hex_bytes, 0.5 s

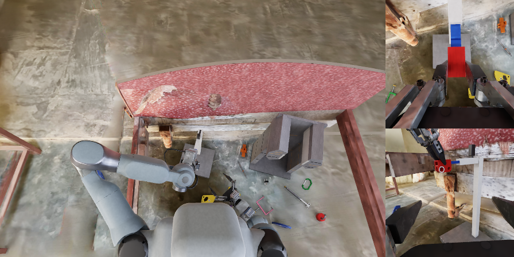R 124 1196 235, -65 0 76, 76 0 65, 101. L 2 1143 328, 13 87 47, 97 -1 -26, 24. Camera 1549, 0 91 40, 100 0 0

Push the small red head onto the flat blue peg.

8008008008008008000007AE7FD7CD7F17F37F8FFF
